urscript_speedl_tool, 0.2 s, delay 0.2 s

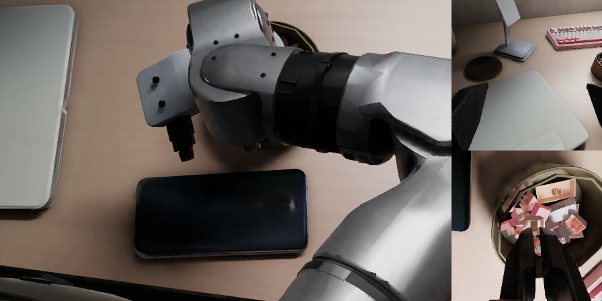R -122 652 277, -7 98 18, -21 -19 96, 5. L -459 518 231, 51 26 82, 86 -3 -52, 82. Camera 708, -22 92 32, 97 23 0

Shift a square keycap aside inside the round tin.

speedl(in_tool([0.002, -0.005, 0.018, 0.00, 0.00, 0.00]), a=5) # right
rq_move(255) # right
speedl(in_tool([0.000, 0.000, 0.000, 0.00, 0.00, 0.00]), a=5) # left
rq_move(0) # left
